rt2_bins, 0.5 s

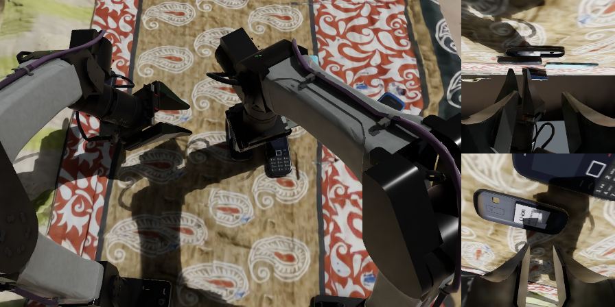R 308 24 51, 9 4 -100, -91 -39 -9, 28. L 327 136 85, 10 -58 -81, 98 18 0, 52. Camera 57 -2 646, 35 6 -94, 8 -100 -4

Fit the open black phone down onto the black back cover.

0 127 114 131 112 119 197 136 128 128 128 128 128 128 103
